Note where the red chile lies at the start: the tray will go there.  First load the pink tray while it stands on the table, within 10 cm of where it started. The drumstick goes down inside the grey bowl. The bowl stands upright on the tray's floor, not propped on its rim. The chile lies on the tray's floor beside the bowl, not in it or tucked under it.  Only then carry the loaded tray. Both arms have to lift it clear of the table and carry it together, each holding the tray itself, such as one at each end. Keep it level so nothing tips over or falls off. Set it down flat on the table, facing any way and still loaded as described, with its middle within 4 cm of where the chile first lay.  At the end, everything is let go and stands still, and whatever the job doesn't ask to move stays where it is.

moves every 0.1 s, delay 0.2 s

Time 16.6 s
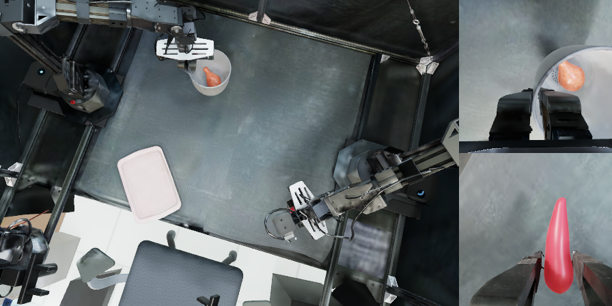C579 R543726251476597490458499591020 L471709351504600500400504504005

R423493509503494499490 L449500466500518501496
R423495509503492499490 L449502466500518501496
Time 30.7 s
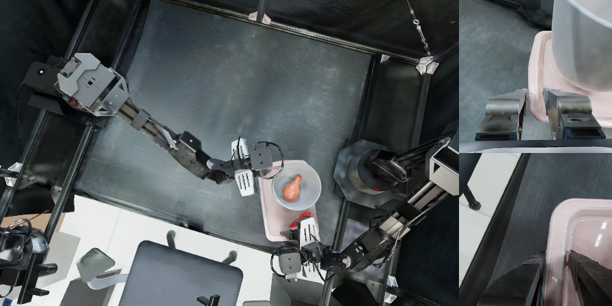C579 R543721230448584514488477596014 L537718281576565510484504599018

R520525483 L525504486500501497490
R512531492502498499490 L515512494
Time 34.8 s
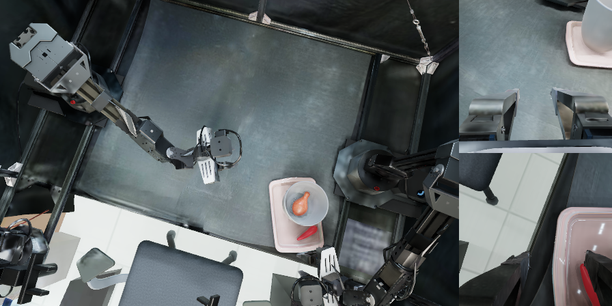C579 R552720215448584514490478597039 L506719292576565508486505599038

R499499502 L501491500
R499498502 L502493500499500499500
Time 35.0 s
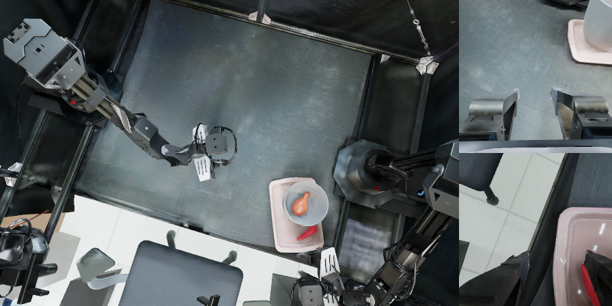C579 R552720215448584513490479597039 L505719293576565508486504599038

R500499503 L502496500
R500499503 L502495500
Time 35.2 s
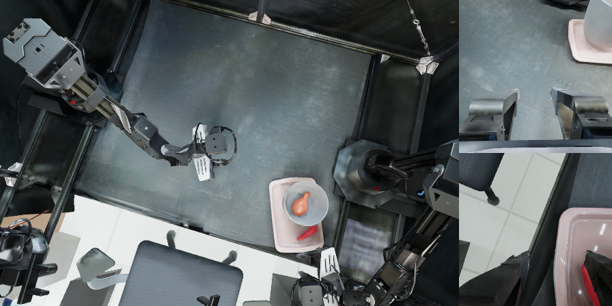C579 R552720215448584513490479597039 L505719293576565508486505599038

R499499503 L502495501
R499499503 L502495501
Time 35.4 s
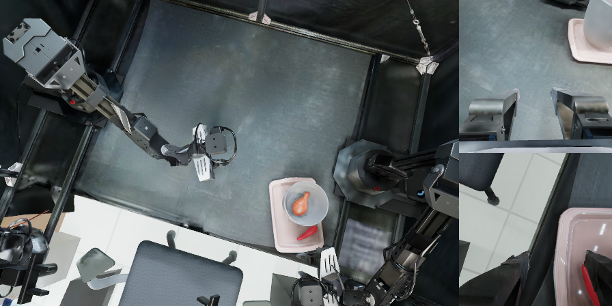C579 R552720215448584513490479597039 L505719293576565508486505599038

R500499503 L503494501
R500499503 L502495501
R500499503 L502495501
R499499503 L503494501
R499498503 L503494501
R500499503 L503494501
R500499502 L503494501
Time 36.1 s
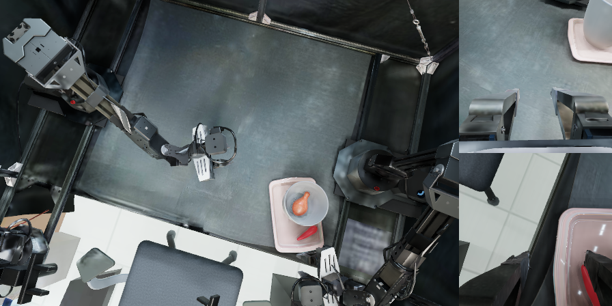C579 R551720215448584513490479597039 L505719293575565508486505599038

R500499502 L503494501
R499499502 L502494500
R500500503 L502495500
L502495500
L502496500
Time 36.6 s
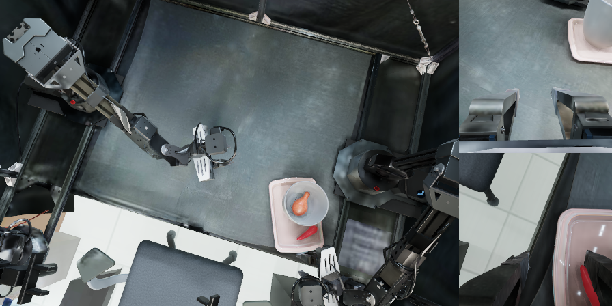C579 R551720215448584513490478597039 L505719293576565507486505599038

L502496500
L502496500
L502496500
L501496500
L502496501
L502496500
L501498500
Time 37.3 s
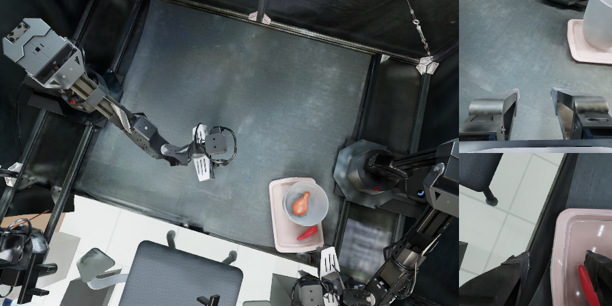C579 R551720215447584513489478597039 L505719293576565507486505599038

L501497501
L501498501
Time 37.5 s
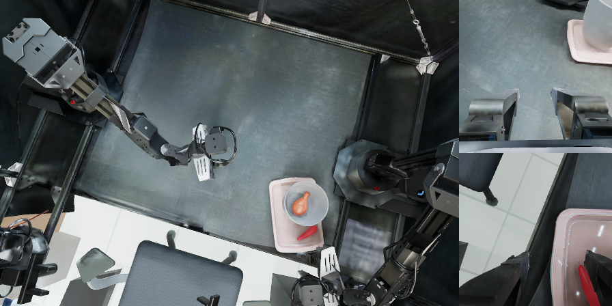C579 R551720215447584513489478597039 L505719293576565507486505599038

L501497500
L501497500
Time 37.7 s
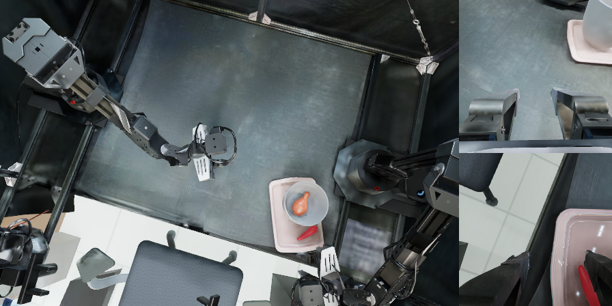C579 R551720215447584513489478597039 L505719293576565507486505599038

L501498500
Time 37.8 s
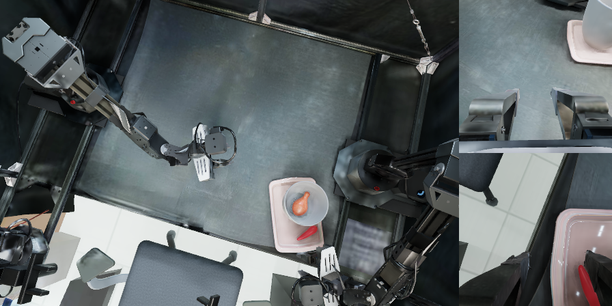C579 R551720215447584513489478597040 L505719293576565507486505599038

done
